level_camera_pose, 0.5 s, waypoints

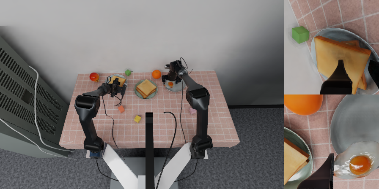R 190 901 658, 0 99 14, 100 1 -2, 82. L -214 938 641, 6 83 56, -31 55 -78, 47. Camera 976, -2 85 52, 100 2 0
R548725415500599514600501498082 L447735410506583556469555422047

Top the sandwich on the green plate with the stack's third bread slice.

R526723414495598520598500521078 L448737414506582557469556423046
